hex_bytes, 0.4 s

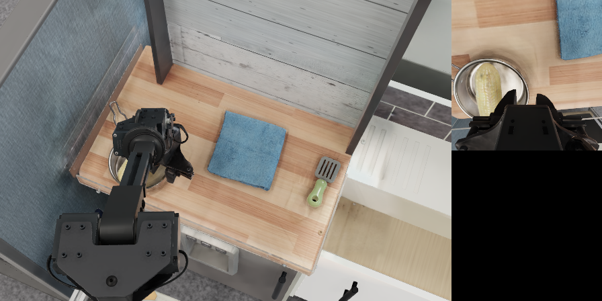R -92 804 321, 0 100 0, 88 -1 -48, 26. Camera 850, 0 92 40, 100 0 0

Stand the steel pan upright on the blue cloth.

7FD7FE8C380C7F67FAFFF
